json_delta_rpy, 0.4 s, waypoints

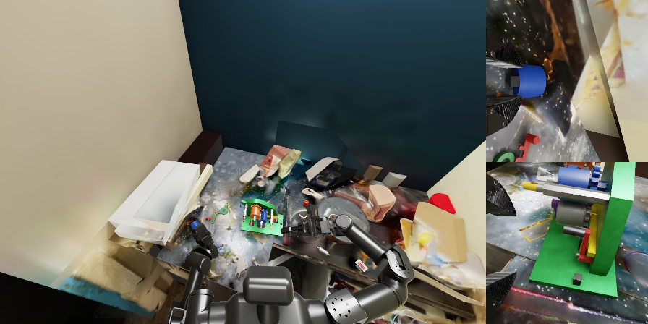R 417 -177 96, 17 68 -71, 6 -72 -69, 69. L 485 361 20, 70 49 -51, 57 -82 0, 35. Camera -75 76 1192, 70 -1 -71, -2 -100 0

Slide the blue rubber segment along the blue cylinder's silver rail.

{"right": {"position": {"x": 0.0, "y": -0.1, "z": 0.0}, "rotation": {"roll": 0.0, "pitch": 0.0, "yaw": -0.1}}, "left": {"position": {"x": 2.1, "y": 1.3, "z": 0.8}, "rotation": {"roll": -0.2, "pitch": -0.5, "yaw": 0.4}, "grip": 0.00}}
